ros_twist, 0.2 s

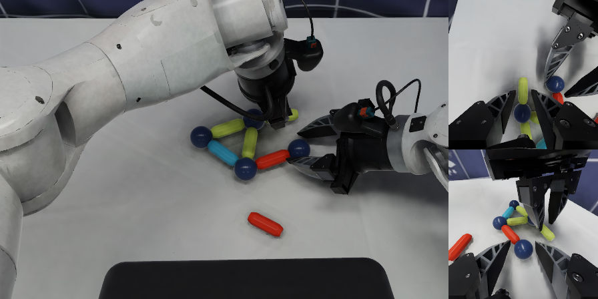R 435 -96 29, 28 76 -58, 94 -34 0, 45. L 497 -59 42, 4 -25 -97, -98 -18 0, 29. Camera 4 3 854, 46 2 -89, 1 -100 -2

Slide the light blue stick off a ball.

right_twist: {linear: {x: -0.005, y: -0.007, z: 0.030}, angular: {x: -0.03, y: 0.00, z: -0.02}}
right_gripper: {position: 0.044}
left_twist: {linear: {x: -0.007, y: 0.026, z: 0.034}, angular: {x: -0.07, y: 0.01, z: -0.12}}
left_gripper: {position: 0.047}
